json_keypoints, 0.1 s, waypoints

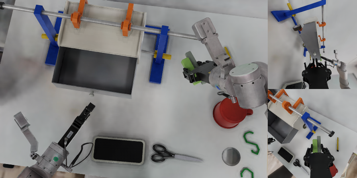R 452 -114 183, 40 35 -85, 57 -82 -6, 37. L 311 162 138, 89 -44 -8, 0 -18 98, 6. Camera 129 14 1100, 25 3 -97, 13 -99 0
{"right": {"points": [403.5, -155.5, 284.5, 435.5, -90.6, 184.6, 468.2, -137.6, 181.0]}, "left": {"points": [204.1, 215.6, 146.9, 311.1, 160.0, 150.6, 311.2, 164.5, 124.9]}}

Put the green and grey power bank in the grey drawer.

{"right": {"points": [380.7, -51.7, 320.8, 422.6, 4.2, 222.7, 435.8, -10.7, 221.8]}, "left": {"points": [205.3, 217.2, 147.2, 311.5, 160.1, 150.9, 311.7, 164.7, 125.8]}}
